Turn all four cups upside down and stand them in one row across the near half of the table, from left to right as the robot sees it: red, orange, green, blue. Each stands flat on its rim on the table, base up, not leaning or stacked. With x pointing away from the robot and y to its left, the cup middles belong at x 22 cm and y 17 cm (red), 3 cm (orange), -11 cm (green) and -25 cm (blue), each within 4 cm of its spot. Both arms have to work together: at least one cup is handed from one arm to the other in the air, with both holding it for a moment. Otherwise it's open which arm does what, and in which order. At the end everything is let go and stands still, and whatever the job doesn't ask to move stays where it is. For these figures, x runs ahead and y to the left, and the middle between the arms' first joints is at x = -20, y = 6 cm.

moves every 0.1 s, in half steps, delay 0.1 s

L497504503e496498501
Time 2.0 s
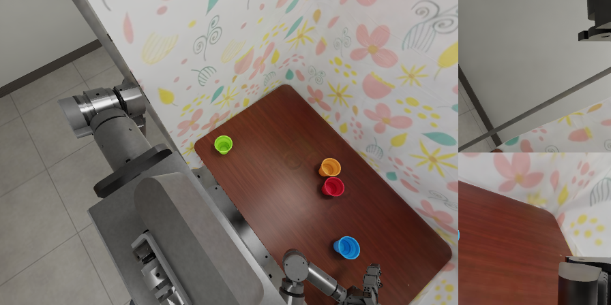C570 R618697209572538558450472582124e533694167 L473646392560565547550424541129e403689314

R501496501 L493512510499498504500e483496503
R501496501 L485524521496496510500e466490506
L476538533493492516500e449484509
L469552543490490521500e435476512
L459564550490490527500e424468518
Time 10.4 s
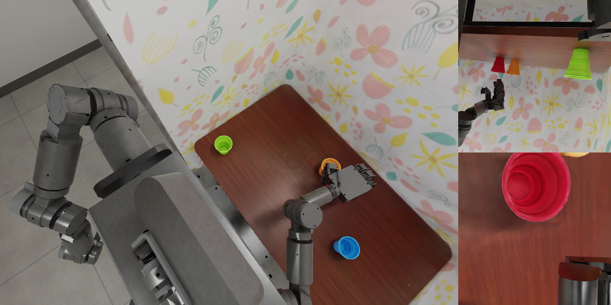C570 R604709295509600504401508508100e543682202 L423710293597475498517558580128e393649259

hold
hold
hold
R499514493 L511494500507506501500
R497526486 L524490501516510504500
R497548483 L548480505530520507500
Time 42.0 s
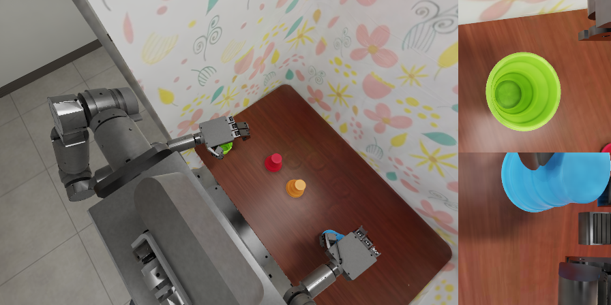C570 R602712239509600504401508510034e522691152 L495711337503600496566501575099e382671283

R559518491500544500500 L477502511506496506500
R528520497500528500500 L496502501
R513512498500514500500
R504502499
hold
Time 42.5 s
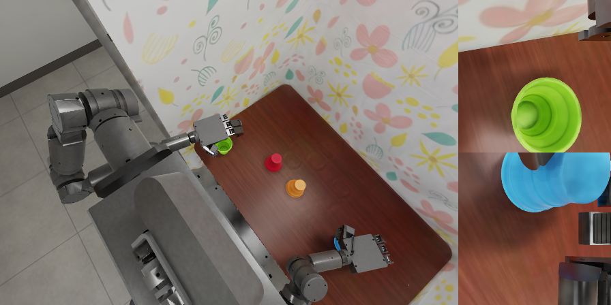C570 R610716238509600502406508534033e519691169 L492711338501600498565501576099e380668283

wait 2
R499510499500500494500 L493508507
R497522500500500489500 L489518511
R494534500498500487500 L487536510
R494540500498500487500 L487550510
R499528499497498492500 L493548507
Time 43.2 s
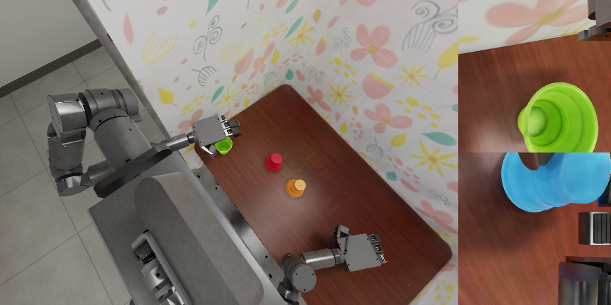C570 R609722239518598503407516534033e520691167 L490719340501600498565501576099e376670289

R499518499 L500540503
R500506500500500500540 L501524501
R500500500500500500540 L500512500
R500490500501500501523 L500506500500500500460
R499480501501500501511 L500502500500500500460
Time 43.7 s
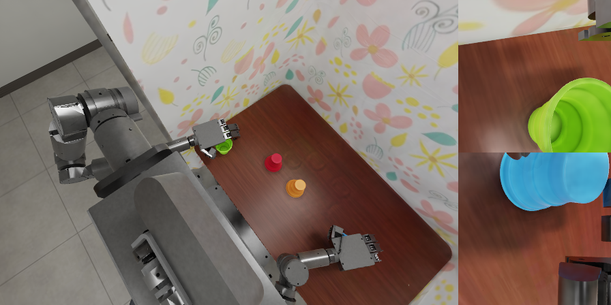C570 R610723238519598502407518533071e521691166 L490725341501600499565501576063e374672296

R494458506516500507505 L500500500500500500508
R492440511530502513500
R483440523543502519500
R475444531553500524500 L500500500500500500505
R469450537554500525500 L501486499500500500505
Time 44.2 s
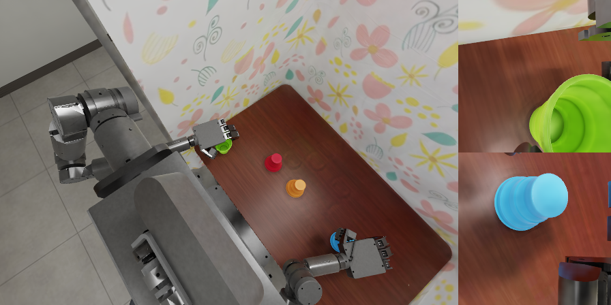C570 R607709243507594532407494536074e517690166 L490725341501600499565501576063e376672294

R466456543554502525500 L504474499497500500506
R464462548555502526500 L527450490483502494506
R461466548554500525500 L548430480472502489505
R461468548554500525500 L580432467457502483500
R461470551554500525500 L604442457448502482500
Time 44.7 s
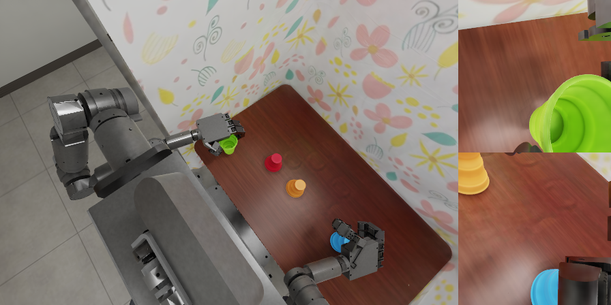C570 R597698256487564576414455523074e511688168 L500711336508597477567512574063e391672282

R462472553554502525500 L618452454446502481500e673512438
R462474553553502524500 L626460452446502478500e661502465
R468482555551500522500 L628464450446502478500
R474488555548500522500e507502504 L627468451448502479500
R482496541534500517500e513506504 L625468450448502479500
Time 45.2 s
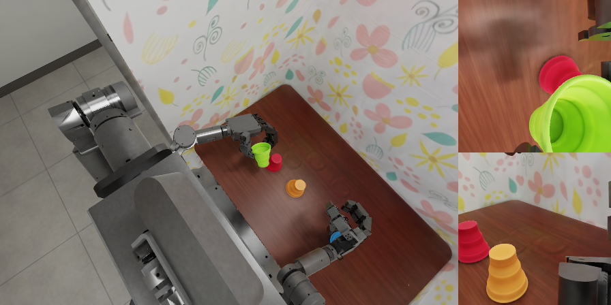C570 R587691271480512597428431493074e507686169 L534701323524569432572534560063e429675272

R490502527520498508500 L627468448446504478500
R496502513510500504500 L627470448446504478500e571502531
L625470450445502479500e561504538
L613474443449502481500
L601476437452502481500
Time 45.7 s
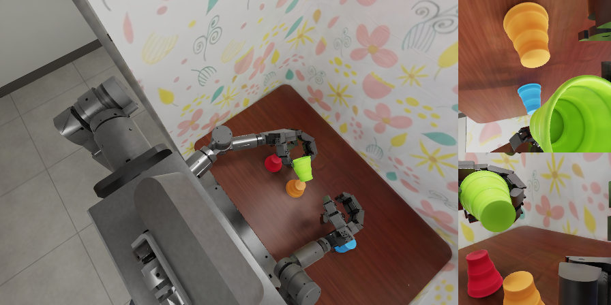C570 R586691275479502598431429487074e508686169 L567694307531520407582545536063e448674278

Re513506496 L567484449465502485500
Re513506496 L536490463477502492500
L517492483489500494500
L504498496e492512511
Le492512509
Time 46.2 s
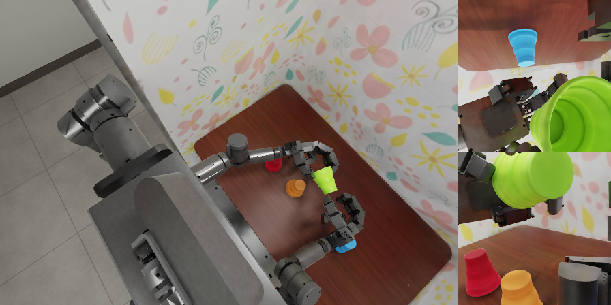C570 R587692274479503598431429487075e509687169 L577691299530499405586544527063e453674282

hold
hold
hold
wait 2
R496500510500498500500
R489500520
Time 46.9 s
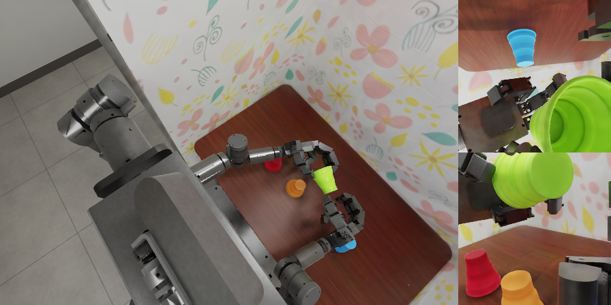C570 R586692275479503598431429487075e510687170 L577691299530499405586544527063e452675283

R485500533501496501500
R483500543
R489498531
R494500517e516506507 Le490512510
R499500507500500500460e518508498 Le490512510
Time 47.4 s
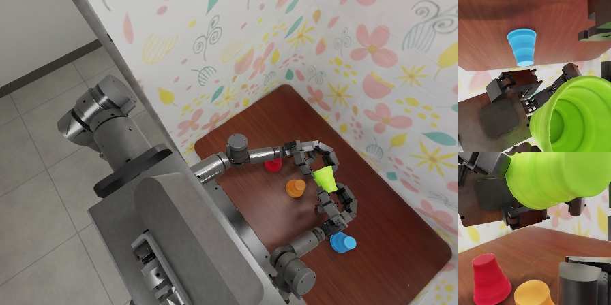C570 R583692283477501597432429485075e510686174 L577691298530498405586544526063e452675283

R499500501500498500460
hold
hold
hold
hold
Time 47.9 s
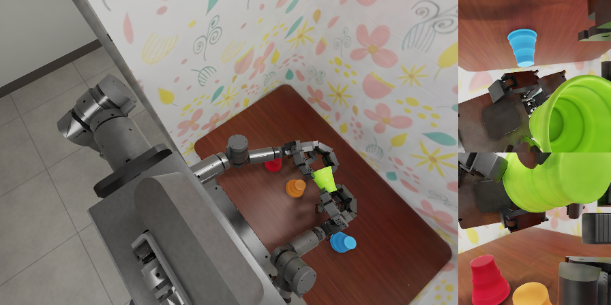C570 R583692283477502597432428485038e512687174 L577692299530499405586544527063e451677284

hold
hold
L500500500499500501540
L499500501500500500540
L499502501501500501518
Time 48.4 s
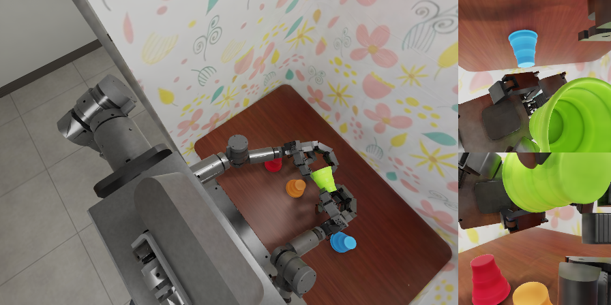C570 R583692283476502597432429485038e512688174 L577692299531499405585544527094e451677285

L501498499499500501507
R504500490 L494502517e492514514
R507500479499500499500 L489498528e490516518
R514496463483500492500 L476502564
R519494449470498487500 L468500592
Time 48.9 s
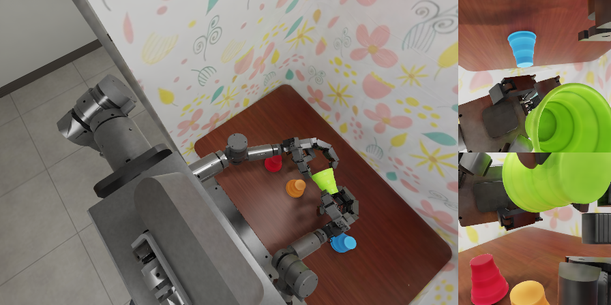C570 R584691279476509597429430489038e513688172 L574691305530498405586545526099e450679287

R522490449460498483500 L472502579
R521490453449498478500 L481502557
R517508466446498478500 L490502527
R514528474446498478500 L499502507
R510544484445498476500
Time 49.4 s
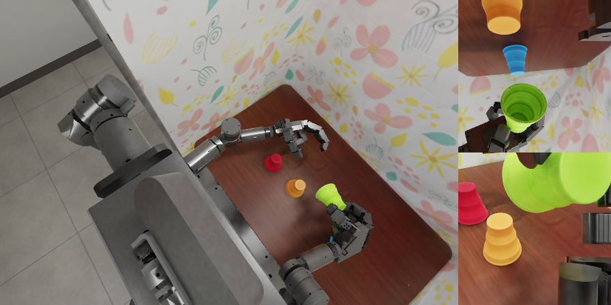C570 R589694267479558579417447517038e515689173 L570692319531499405585545527099e450682293

R506552491445498476500
R503554494445496476500
R503556497445496476500
R504556499445498476500
R503554500445498476500
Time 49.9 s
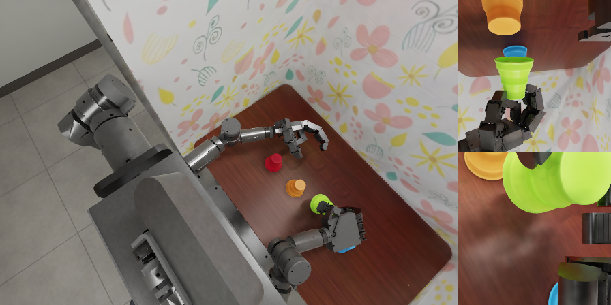C570 R589709266495593536407482533038e518688181 L570692319531499405585545527099e450682293

R501556499449496478500
R500556500455496481496
R501550499472498486500
R503542500486500492506e528502514
R501528499491500497507e526504508
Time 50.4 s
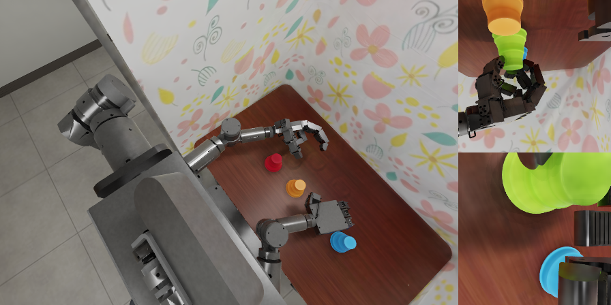C570 R589723266510599503406508532033e521686188 L570692319531499405585545527099e450682293

R500514500
R500506500500500500540
R501500499500500500540
R500484500500500500523
R500470500500500500512
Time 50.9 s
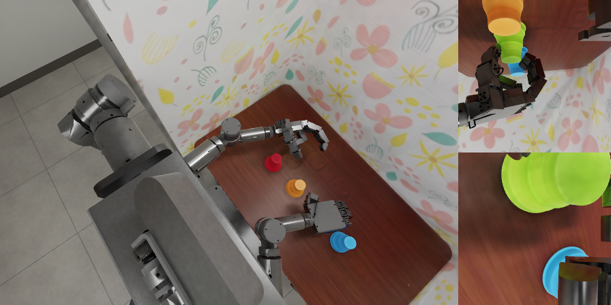C570 R590724265510600501406509533070e524687189 L570692319531499405585545527099e450682293

R500434500500500500505
R500404500e496498507
R500418503e500496508
R499442501
R500472500
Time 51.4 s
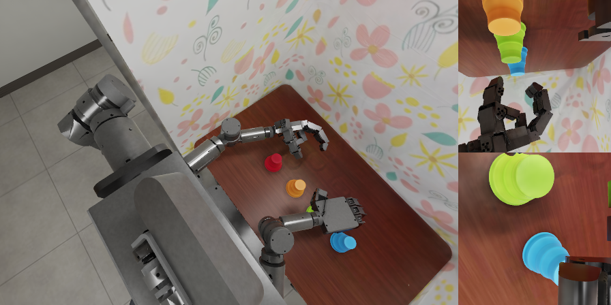C570 R590705266510599501406510532074e523686190 L570692319531499405585545527099e450682293

R499494501
hold
hold
hold
hold
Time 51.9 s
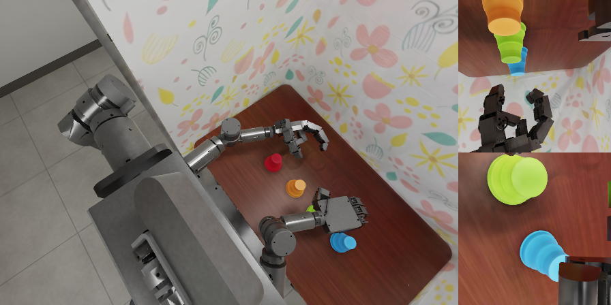C570 R590703266510599502406509532074e522686191 L570692319531499405585545527099e450682293

hold
hold
hold
hold
hold
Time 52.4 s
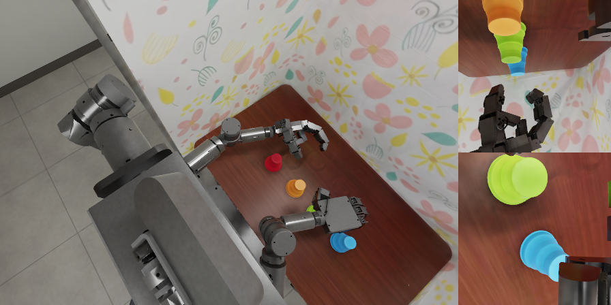C570 R590703266510599502406509532074e522686191 L570692319531499405585545527099e450682293

hold
hold
hold
hold
hold
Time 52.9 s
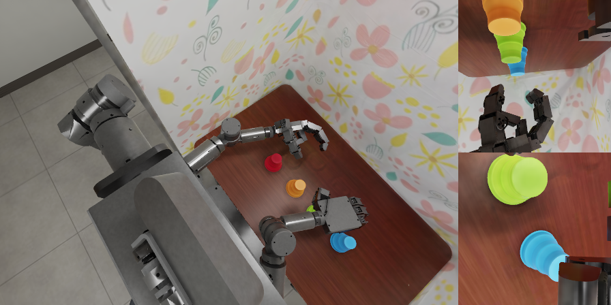C570 R590703266510599502406509532074e522686191 L570692319531499405585545527099e450682293

done
